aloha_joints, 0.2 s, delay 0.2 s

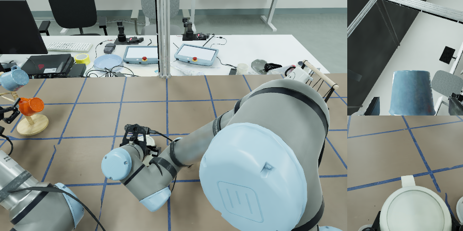R joints 141 -59 115 -172 -132 53, 421 84 86, 73 -15 -67, -22 -98 -1, 77. L joints -30 -138 -96 130 22 -7, 566 592 259, 86 -38 35, 15 -48 -87, 88. Camera -125 1 773, 72 -3 -69, -4 -100 1
[-0.528, -2.412, -1.674, 2.266, 0.376, -0.119, 1.00, 2.465, -1.037, 2.000, -3.009, -2.300, 0.929, 0.88]

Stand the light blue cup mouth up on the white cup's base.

[-0.642, -2.441, -1.619, 1.986, 0.416, 0.160, 1.00, 2.460, -1.003, 2.002, -3.036, -2.287, 0.904, 0.42]
